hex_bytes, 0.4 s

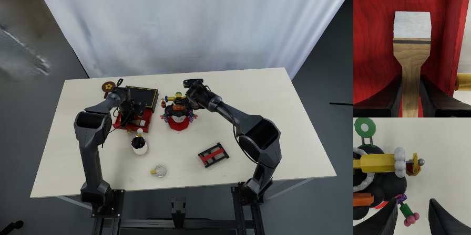R 76 749 527, 6 92 40, 100 -6 0, 32. L -246 898 536, 4 100 -2, -17 -1 -99, 17. Camera 934, -1 85 53, 100 1 0

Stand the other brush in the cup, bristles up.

800800800800800800ADD8177F4750800800800F5E
